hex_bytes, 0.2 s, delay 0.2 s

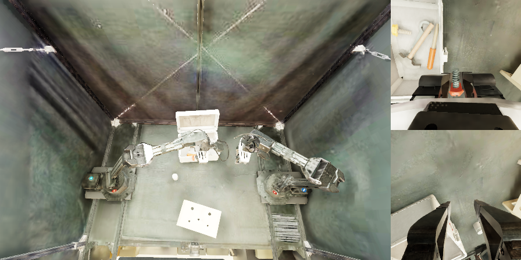R 239 956 286, -16 95 -28, -21 -31 -93, 32. L 22 958 302, -7 99 -12, 12 -12 -99, 11. Camera 1137, 1 90 44, 100 -1 0

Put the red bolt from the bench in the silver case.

8008008008008008006697E66DC7E68427FF935FFF
